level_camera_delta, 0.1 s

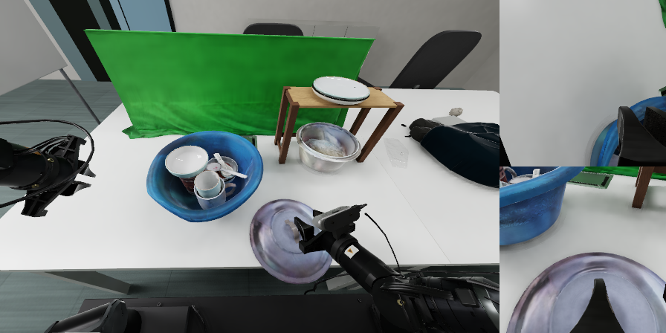R 164 415 206, -34 48 81, 93 3 37, 53. L -349 292 229, -21 83 51, 24 -46 85, 15. Camera 527, 2 73 68, 100 -3 0

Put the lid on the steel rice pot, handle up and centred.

R494516485503500498499 L500500500500500500499
